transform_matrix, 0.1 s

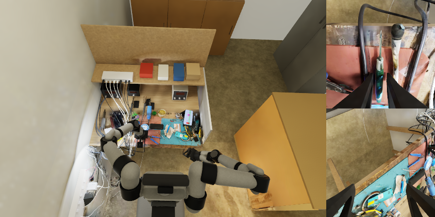R 247 -165 140, 18 54 -82, 25 78 57, 67. L 408 181 15, -1 0 -100, -2 100 0, 17. Camera -110 21 1369, 51 0 -86, 5 -100 3
right matrix: -0.949 0.254 0.185 0.247 0.314 0.778 0.544 -0.165 -0.006 0.574 -0.818 0.140; gripper: 0.067
left matrix: -1.000 -0.021 -0.007 0.408 -0.021 1.000 -0.005 0.181 0.007 -0.005 -1.000 0.015; gripper: 0.017

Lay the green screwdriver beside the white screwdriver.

right matrix: -0.949 0.254 0.186 0.247 0.314 0.778 0.544 -0.165 -0.007 0.575 -0.818 0.140; gripper: 0.068
left gripper: 0.023
